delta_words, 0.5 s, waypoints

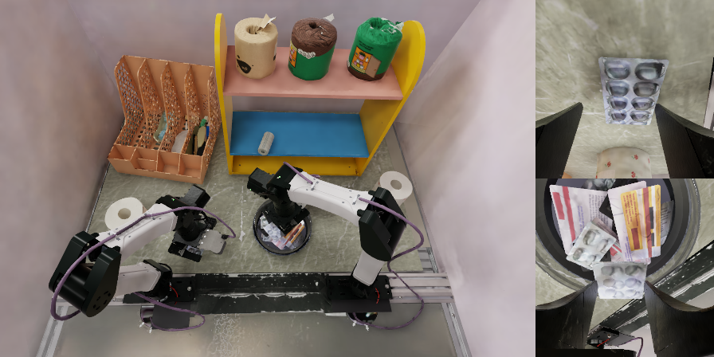R 70 851 347, 16 99 7, 65 -5 -76, 55. L -213 921 321, 14 99 -3, -31 2 -95, 86. Camera 944, 4 85 52, 100 -4 0

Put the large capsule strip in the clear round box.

R left 12 up 10 away 9 tipaway 2 ccw 1 tipleft 1 close 11 L left 3 down 7 near 10 tipnear 2 cw 1
